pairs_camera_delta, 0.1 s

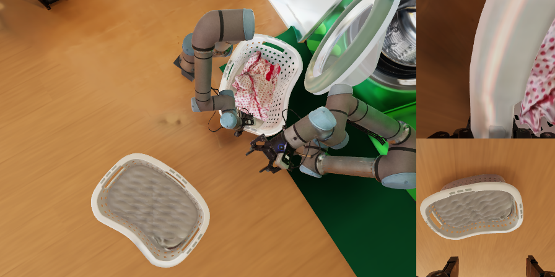R 176 92 1002, -63 51 59, 60 80 -6, 77. L 216 -71 1555, 40 6 91, 37 -92 -10, 37. Camera 1700, 10 -15 -98

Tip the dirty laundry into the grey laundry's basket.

R: position x=+0 y=+0 z=+0 rotation rx=+0.1 ry=-0.1 rz=+0.0 grip=-1 | L: position x=-9 y=+11 z=+1 rotation rx=+0.4 ry=+0.6 rz=+1.0 grip=-37
